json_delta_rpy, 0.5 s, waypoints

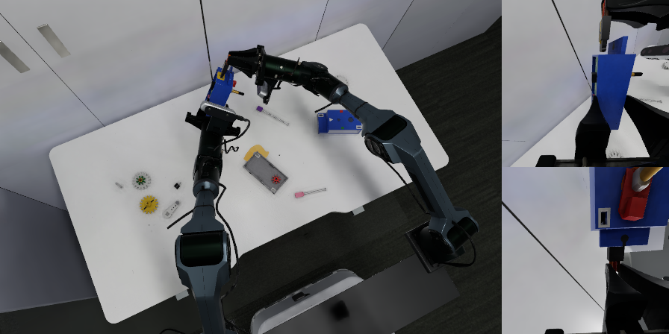R 618 -9 350, 52 83 19, -81 41 41, 17. L 560 70 250, 81 -42 -41, -56 -77 -30, 46. Camera 132 192 1229, 23 -13 -96, -43 -90 2

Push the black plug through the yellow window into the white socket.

{"right": {"position": {"x": -2.4, "y": 4.2, "z": -5.9}, "rotation": {"roll": -0.2, "pitch": 0.2, "yaw": -0.1}, "grip": 0.02}, "left": {"position": {"x": -0.1, "y": -0.1, "z": 0.0}, "grip": 0.31}}
